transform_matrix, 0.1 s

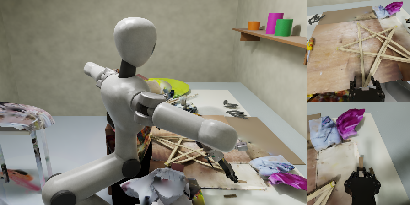R 401 -367 51, 46 -44 -78, -69 -72 0, 16. L 320 220 110, 43 -31 -85, -57 -82 1, 59. Camera -434 -1036 818, 46 82 -35, 87 -49 0
right matrix: 0.562 -0.690 0.456 0.401 -0.535 -0.724 -0.436 -0.367 0.631 0.001 -0.776 0.051; gripper: 0.016
left matrix: 0.696 -0.572 0.434 0.320 -0.482 -0.820 -0.308 0.220 0.532 0.005 -0.847 0.110; gripper: 0.059

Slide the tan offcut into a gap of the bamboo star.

right matrix: 0.661 -0.509 0.551 0.402 -0.386 -0.861 -0.333 -0.343 0.644 0.007 -0.765 0.061; gripper: 0.010
left matrix: 0.696 -0.572 0.435 0.320 -0.482 -0.821 -0.308 0.220 0.533 0.004 -0.846 0.110; gripper: 0.060
